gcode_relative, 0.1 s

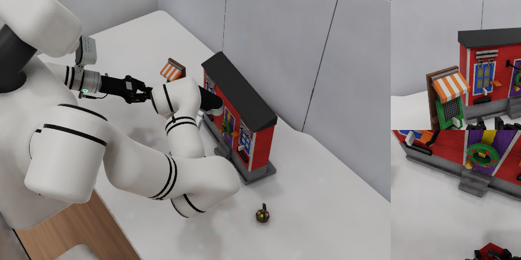R 333 -61 82, 25 7 -96, 23 -97 -1, 32. L 348 176 152, 82 -40 -41, -44 -90 0, 20. Camera -104 -627 989, 41 54 -73, 80 -60 0

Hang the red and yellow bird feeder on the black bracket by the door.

T1 G91 G1 X3.8 Y11.1 Z5.5 A0.1 B2.2 C1.0 S29.4
T2 G91 G1 X0.0 Y0.0 Z0.0 A0.0 B0.0 C0.0 S20.0
